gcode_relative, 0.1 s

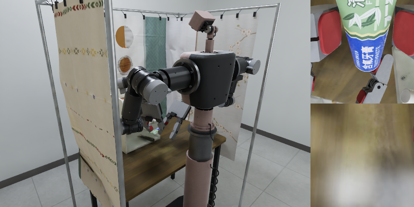R 298 7 124, 0 65 -76, 100 0 0, 106. L 275 110 193, 12 -38 -92, 92 39 -4, 37. Camera -596 848 805, 72 -60 -34, -64 -77 0

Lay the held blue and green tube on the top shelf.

T2 G91 G1 X0.8 Y-1.3 Z-0.8 A-0.1 B-0.1 C-0.5 S36.8
